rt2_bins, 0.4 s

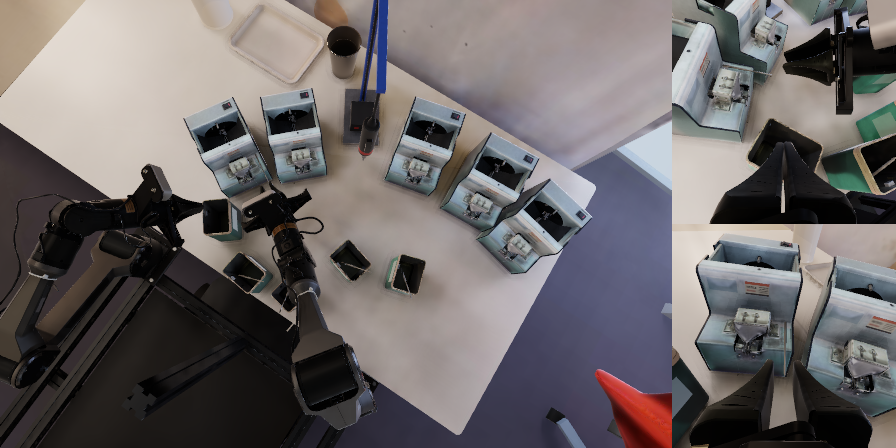R 285 115 131, 48 74 -46, 86 -49 11, 14. L 159 203 188, 56 -43 -71, -44 -88 18, 0. Camera 171 -138 989, 15 9 -98, 55 -84 1

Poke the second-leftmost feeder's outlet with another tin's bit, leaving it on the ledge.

0 97 105 144 80 129 151 218 122 108 125 127 132 110 255
